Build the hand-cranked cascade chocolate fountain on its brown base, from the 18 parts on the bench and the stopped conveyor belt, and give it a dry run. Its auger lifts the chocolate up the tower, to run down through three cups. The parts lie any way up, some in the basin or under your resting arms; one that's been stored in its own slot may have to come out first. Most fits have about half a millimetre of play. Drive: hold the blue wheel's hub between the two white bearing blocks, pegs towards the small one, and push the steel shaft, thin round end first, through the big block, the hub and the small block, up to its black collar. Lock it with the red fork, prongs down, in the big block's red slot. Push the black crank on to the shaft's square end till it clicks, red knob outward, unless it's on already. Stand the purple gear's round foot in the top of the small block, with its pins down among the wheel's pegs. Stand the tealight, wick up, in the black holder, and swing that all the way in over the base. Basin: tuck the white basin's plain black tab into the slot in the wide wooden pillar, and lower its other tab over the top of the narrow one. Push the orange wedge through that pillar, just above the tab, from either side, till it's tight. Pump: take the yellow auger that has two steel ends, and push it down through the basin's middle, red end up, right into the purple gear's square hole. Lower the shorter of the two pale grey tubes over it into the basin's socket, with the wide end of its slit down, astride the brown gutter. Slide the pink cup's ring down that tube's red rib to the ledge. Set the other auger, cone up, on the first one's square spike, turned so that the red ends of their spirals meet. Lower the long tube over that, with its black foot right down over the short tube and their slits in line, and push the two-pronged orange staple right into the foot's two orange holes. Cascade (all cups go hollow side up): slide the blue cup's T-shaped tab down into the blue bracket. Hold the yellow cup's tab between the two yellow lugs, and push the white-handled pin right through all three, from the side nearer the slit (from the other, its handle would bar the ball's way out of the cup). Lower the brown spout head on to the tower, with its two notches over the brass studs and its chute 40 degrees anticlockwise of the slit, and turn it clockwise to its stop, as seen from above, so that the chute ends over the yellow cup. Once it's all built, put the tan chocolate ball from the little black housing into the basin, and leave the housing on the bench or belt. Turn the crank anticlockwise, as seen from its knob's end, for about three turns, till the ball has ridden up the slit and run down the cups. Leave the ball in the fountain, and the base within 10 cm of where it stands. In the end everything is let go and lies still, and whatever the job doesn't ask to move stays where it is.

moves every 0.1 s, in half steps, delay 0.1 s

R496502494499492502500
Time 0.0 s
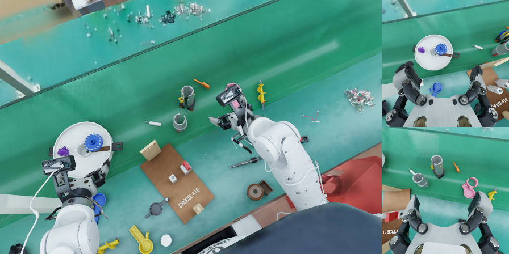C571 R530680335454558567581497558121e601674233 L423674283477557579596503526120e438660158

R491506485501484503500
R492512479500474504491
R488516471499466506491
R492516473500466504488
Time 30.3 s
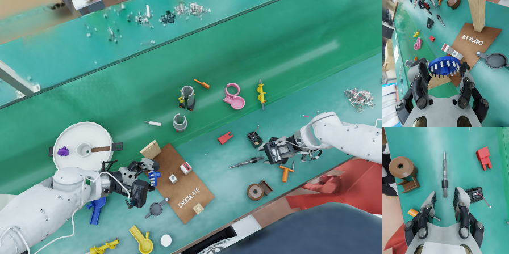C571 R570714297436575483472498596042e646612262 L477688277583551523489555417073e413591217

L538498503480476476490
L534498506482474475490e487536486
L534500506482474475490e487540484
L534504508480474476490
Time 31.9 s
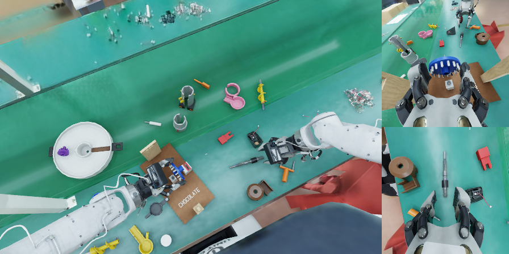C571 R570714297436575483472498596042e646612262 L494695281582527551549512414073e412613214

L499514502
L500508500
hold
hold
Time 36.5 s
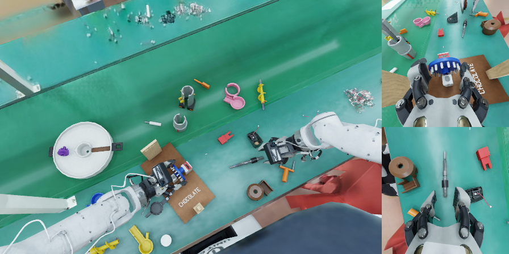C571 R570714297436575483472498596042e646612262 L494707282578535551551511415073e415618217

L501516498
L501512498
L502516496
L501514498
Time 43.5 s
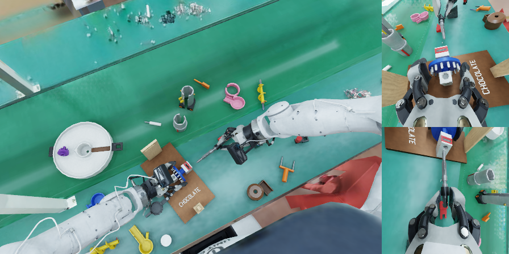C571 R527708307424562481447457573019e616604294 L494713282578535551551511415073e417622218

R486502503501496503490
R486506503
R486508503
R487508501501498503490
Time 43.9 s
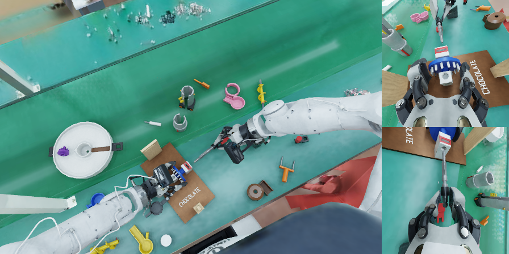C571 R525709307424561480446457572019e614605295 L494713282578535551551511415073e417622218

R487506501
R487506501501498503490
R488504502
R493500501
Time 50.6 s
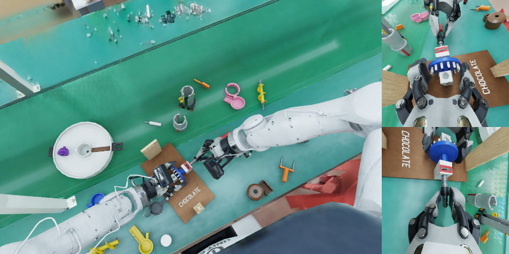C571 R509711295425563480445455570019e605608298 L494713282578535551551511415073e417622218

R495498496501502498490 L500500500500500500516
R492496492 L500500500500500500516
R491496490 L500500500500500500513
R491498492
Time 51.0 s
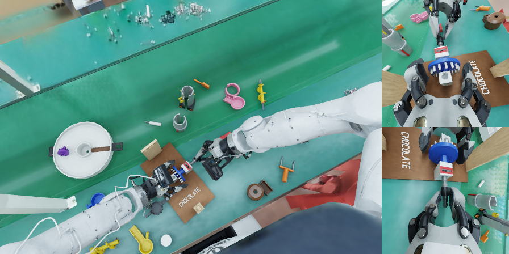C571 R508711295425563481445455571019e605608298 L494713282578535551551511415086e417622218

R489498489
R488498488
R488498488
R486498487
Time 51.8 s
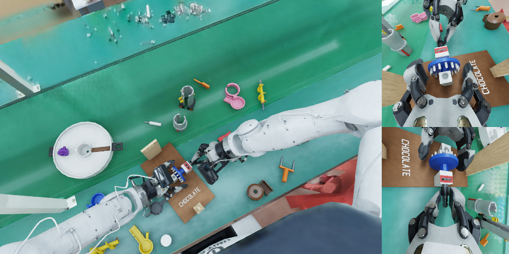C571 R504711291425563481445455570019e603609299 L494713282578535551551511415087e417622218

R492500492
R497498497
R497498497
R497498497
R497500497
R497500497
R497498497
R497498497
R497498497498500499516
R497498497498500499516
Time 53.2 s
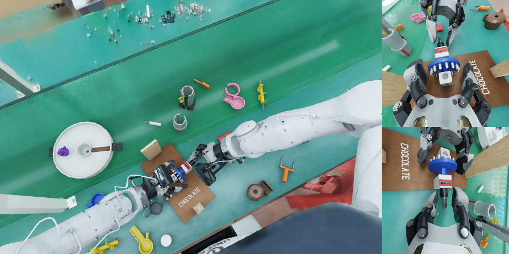C571 R503710291425563481445455571034e602609299 L494713282578535551551511415087e417622218

R502502496
R520486504
R539472510
R554468525502504490500
R558470531503506482500
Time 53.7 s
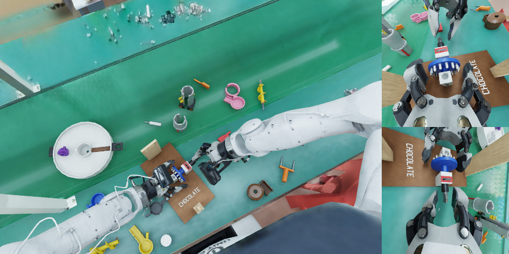C571 R509706292427565481444457571034e607605298 L494713282578535551551511415087e417622218

R546480535507508473505
R536496537508510466505
R529500534509508465506e493478501
R529504534509508465500e485482505
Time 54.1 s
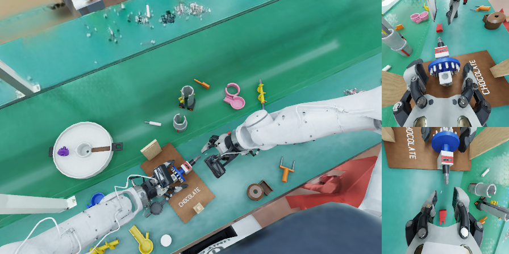C571 R518705298441580488440466573038e610598296 L494713282578535551551511415087e417622218

R525502532506508466505
R527502533507508464500
R527502538509508463505
R526502535509508463500
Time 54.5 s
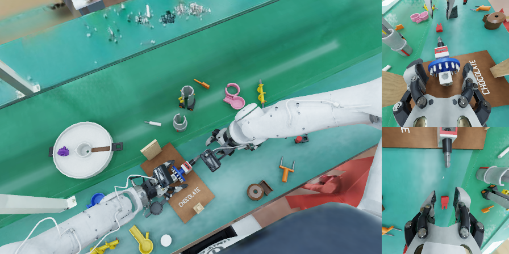C571 R525707305467594496438481576044e603594298 L494713282578535551551511415087e417622218

R528504536509508463505
R528504536509508465500e450494509
R526508535508508466505e450502509
R521514526505506472500
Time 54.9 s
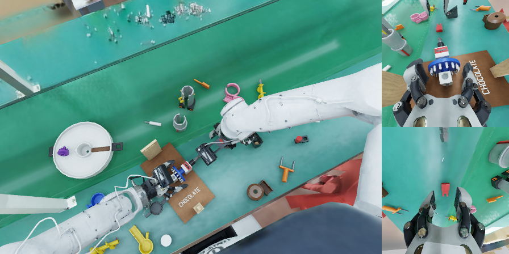C571 R530708312489599503439491579049e594591300 L494713282578535551551511415087e417622218

R517514520503504477500
R511516511502504486500
R508518506502502494500
R508518501
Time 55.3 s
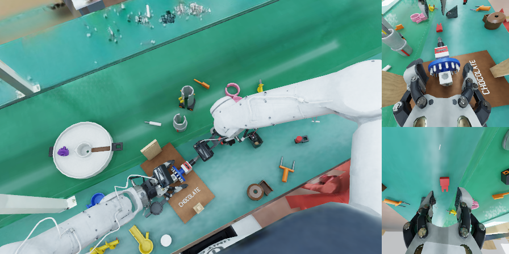C571 R533711315502600505441497581052e587593301 L494713282578535551551511415087e417622218

R507518503500500496500
R507516505
R506516502
R508516501
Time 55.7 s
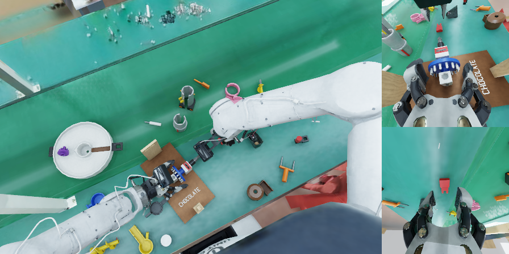C571 R533713316504600505441498581052e585594301 L494713282578535551551511415087e417622218

R506510501
R504504502
hold
hold
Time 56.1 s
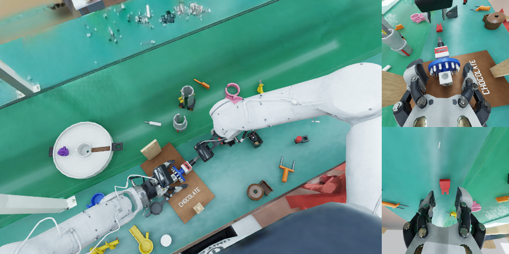C571 R534715316504600505441498581052e585595302 L494713282578535551551511415087e417622218

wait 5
R503516499
R501526498
R502528496
R501516498
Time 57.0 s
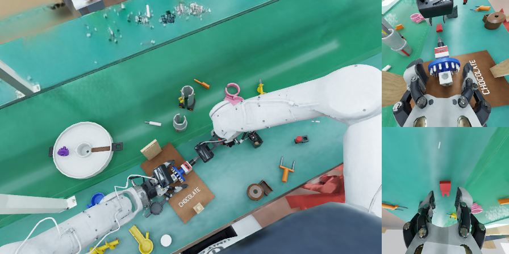C571 R534718316504600505441498581052e584597302 L494713282578535551551511415087e417622218

R500514500
R499514502
R500516500
R502514501
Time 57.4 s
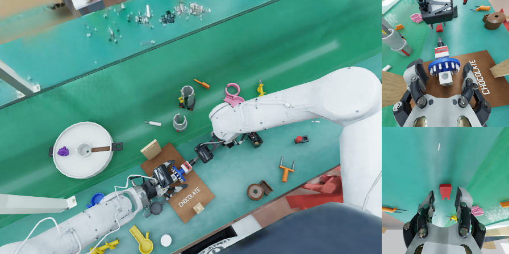C571 R534721316504600505441498581052e583599302 L494713282578535551551511415087e417622218

R502514501
R502514501
R500510500500502500460
R500504500500502500460
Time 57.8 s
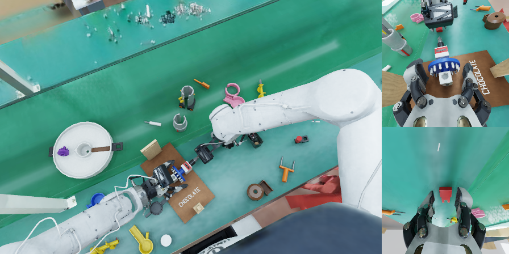C571 R535724316504600505441498581046e582601302 L494713282578535551551511415087e417622218

R497500501499500502461
R498500499499500502473
R500500500500500500473
R499500502500500500473
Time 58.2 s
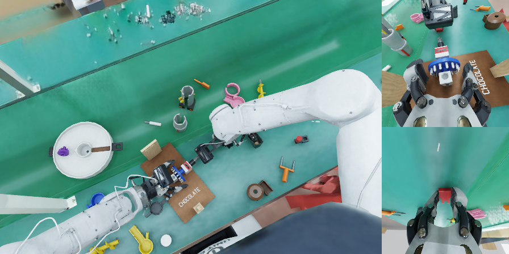C571 R535724316504600505441498581028e582601302 L494713282578535551551511415087e417622218

hold
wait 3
R498476499
R498452499
R485434494493500512490
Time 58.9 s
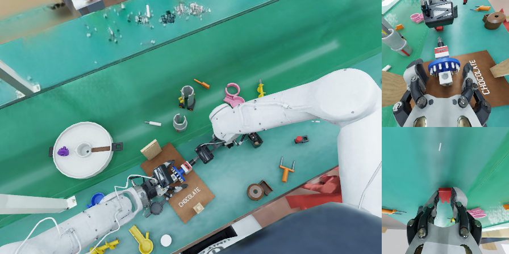C571 R535722315505600504441499581028e583600302 L494713282578535551551511415087e417622218

R475428487486500522490
R470444483481500529490
R467462481479500530490e561508493
R470474479479500530490e555520493
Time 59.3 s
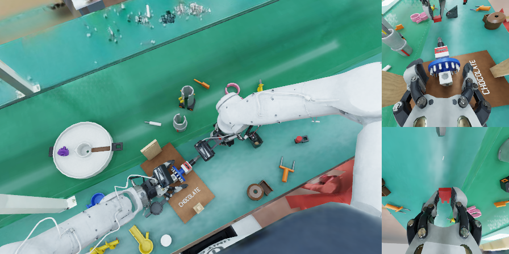C571 R529709311487599491440500580028e594595300 L494713282578535551551511415087e417622218

R466478477478500532490
R470478479478500532490
R469478480479500530490
R472478479477500529490
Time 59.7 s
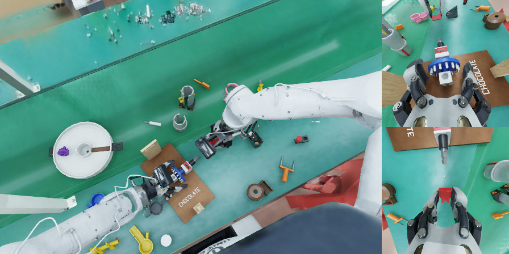C571 R523705306468592476440499580028e601599299 L494713282578535551551511415087e417622218

R470478479477500529490
R471480481479500530490
R470480479479500530490
R472480479477500529490
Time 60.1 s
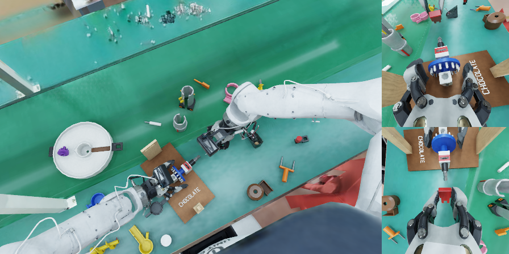C571 R516700301449577461439499579028e605604298 L494713282578535551551511415087e417622218

R472480479477500529490
R472480479478500527490
R473480478478500527490e488520503
R471480477479500530490e481522505
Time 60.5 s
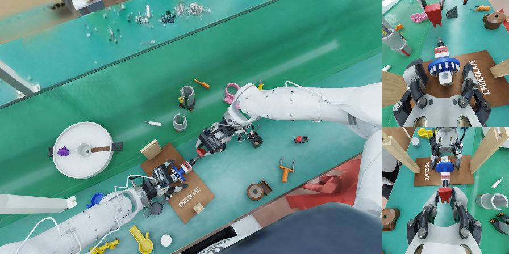C571 R510695296435556450439500579028e605610298 L494713282578535551551511415087e417622218

R473484476479498528490
R473484476478498527490
R470482479478498527490
R481492488487500516490
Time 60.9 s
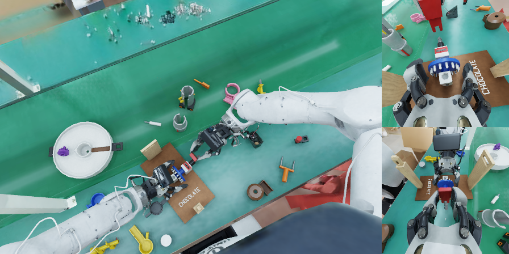C571 R504690291426532441438499578028e602615299 L494713282578535551551511415087e417622218

R483498489489500515490
R482490486485500520490
R483496484487500516490
R491508492493500510490e473512502
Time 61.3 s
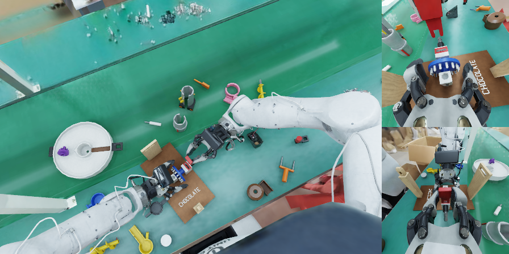C571 R500688288422515439438499578028e597621299 L494713282578535551551511415087e417622218

R494512498e475506502
R499518497
R496512500499500502490
R497514497497500503490
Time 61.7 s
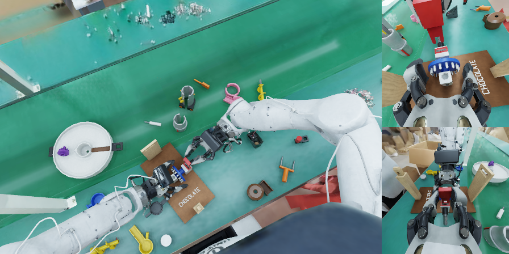C571 R499691288422512438438499578028e594623299 L494713282578535551551511415087e417622218

R498514499
R500508500
hold
hold
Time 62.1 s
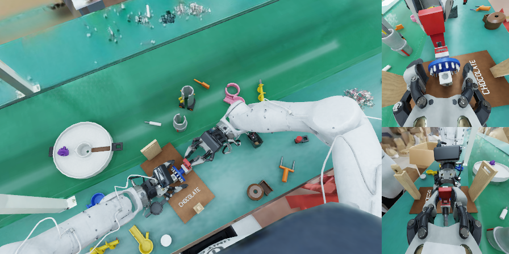C571 R499693287422511438438499578028e592626298 L494713282578535551551511415087e417622218

hold
R498506499499498502490
R499510497497496501490
R499510497
R500510500
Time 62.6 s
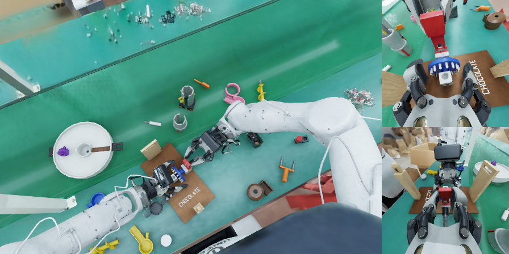C571 R498694287423509437437499577028e591627298 L494713282578535551551511415087e417622218

R500512500
R501514498
R501512498
R501512498
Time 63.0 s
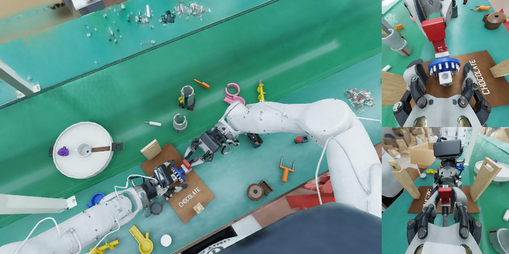C571 R498696287423509437437500577028e589628298 L494713282578535551551511415087e417622218

R500510500
R500512500
R500512500
R500514500
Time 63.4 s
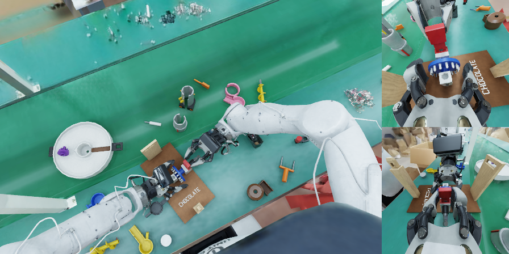C571 R498697287423509437436500577028e588630297 L494713282578535551551511415087e417622218

R500516500
R500514500
R501514498
R501516498
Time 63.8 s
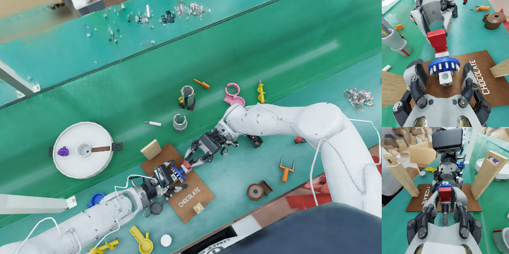C571 R498700287423509437437500577028e587631297 L494713282578535551551511415087e417622218

R500516500
R500510500
R501506498
R501504498
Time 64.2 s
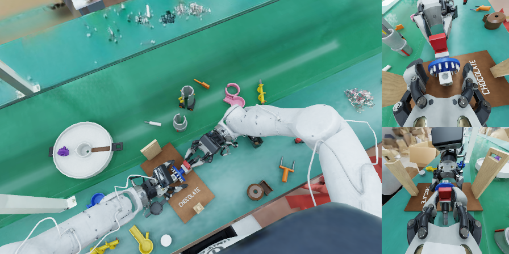C571 R498701287423509437437500577028e586633296 L494713282578535551551511415087e417622218

R500504500
R500504500
R501504498
R501504498
R500504500
R500504500500500500516 L488482493
R501504498500500500516 L476462485
R520502515501500498514 L458452480504504506500
R537498531 L450452479506510511500
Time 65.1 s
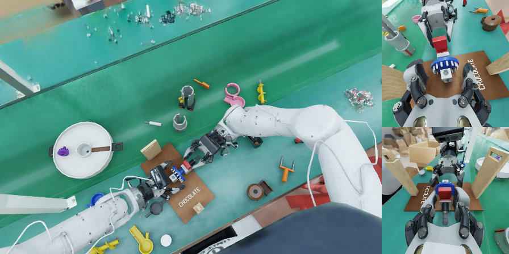C571 R499702287423508437436500577041e586633296 L491708280578536551550512414087e414618215

R530498528 L465470490503506508500
R535496530502502496500 L471484496506510511489
R550492536501502492500 L467492490510516517489
R551492539501504492500 L462492497511514515493e490480487
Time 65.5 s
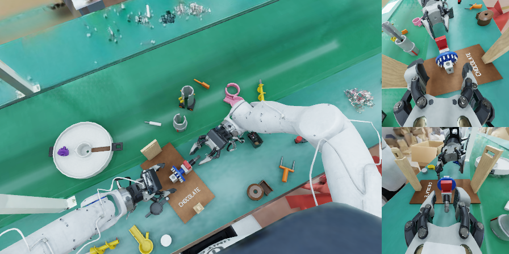C571 R506701292423510437437501577043e589631297 L484703277579540546542519411081e411610212

R552488537501504487500 L466494499509512515490e490484487
R557488535501504483500 L468494499509514515491
R563486542502506481500e554464501 L465492500510514517494
R541490526501504487500e536478498 L474496500506508511500
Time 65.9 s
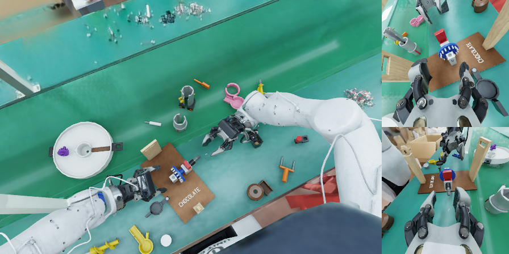C571 R518699299423518439439508579043e596626298 L477702276579546541529530409070e409606211

R538486527503504488500 L476496501506508511492
R550484530501504483500 L470496498507514514492
R565484541502508479500 L465494500508514517495
R543490527502504486500 L475496502506508511500
